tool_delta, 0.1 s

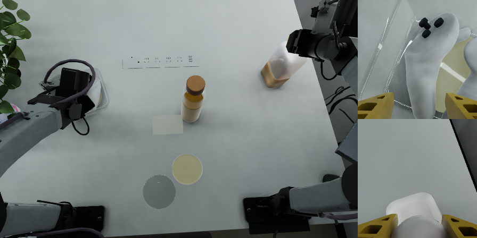R 375 514 431, 8 71 70, 99 1 -12, 40. L -325 662 282, -40 82 40, 75 4 67, 49. Camera 719, 2 94 34, 100 -3 0

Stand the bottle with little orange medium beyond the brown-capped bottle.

R508501491499500499460 L526503473499502499499
